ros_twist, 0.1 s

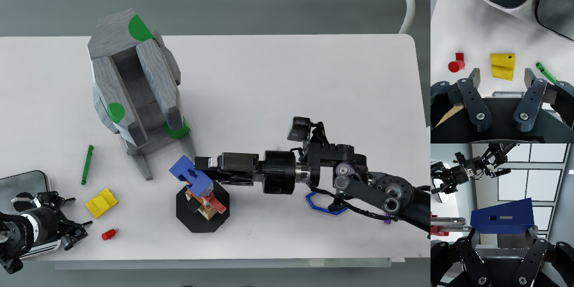R 328 53 374, 3 100 -1, -1 1 100, 76. L 287 338 60, 32 -38 -87, 76 65 0, 66. Camera 141 18 1183, 28 1 -96, 2 -100 0

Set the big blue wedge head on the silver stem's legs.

right_twist: {linear: {x: 0.000, y: 0.002, z: -0.048}, angular: {x: 0.00, y: 0.00, z: 0.00}}
right_gripper: {position: 0.036}
left_twist: {linear: {x: 0.000, y: 0.000, z: 0.000}, angular: {x: 0.00, y: 0.00, z: 0.00}}
left_gripper: {position: 0.066}
